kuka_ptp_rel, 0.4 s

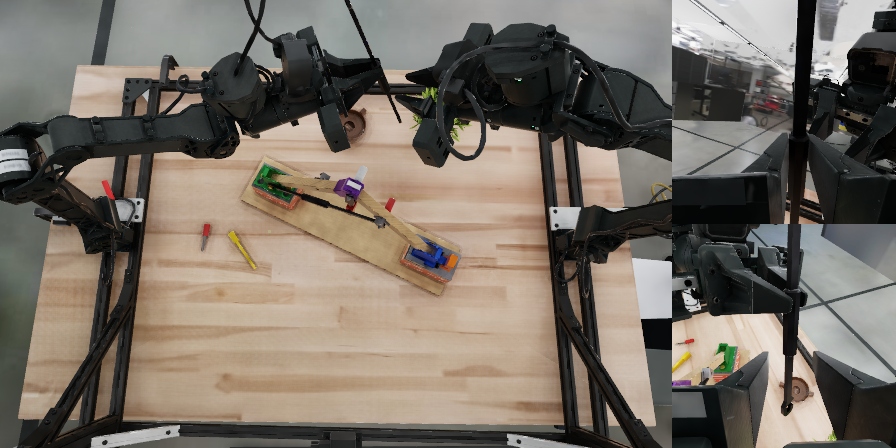R joints -18 79 85 -36 8 0, 155 -83 356, 41 76 -50, 90 -43 7, 31. L joints 21 97 67 41 4 -13, 177 -32 368, 29 -94 19, -95 -25 21, 13. Camera -170 12 913, 23 1 -97, 2 -100 0

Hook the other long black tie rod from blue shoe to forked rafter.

R: PTP_REL {A1 0.38, A2 0.38, A3 0.30, A4 0.15, A5 1.17, A6 -0.17}
R: GRIP(31.3)
L: GRIP(0.0)
